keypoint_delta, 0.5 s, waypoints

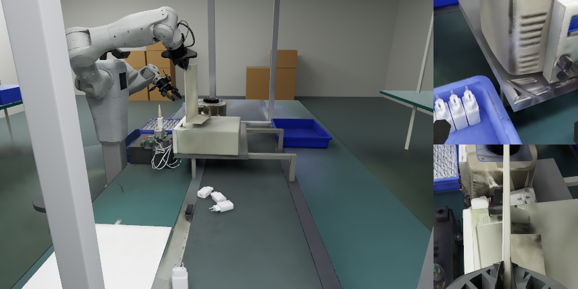R -136 110 1351, 18 67 72, 97 0 -25, 4. L -257 344 1949, 71 60 -37, -46 -1 -89, 82. Camera 624, 0 32 95, 100 1 0

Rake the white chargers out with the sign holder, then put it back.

R509529516472501501465501510
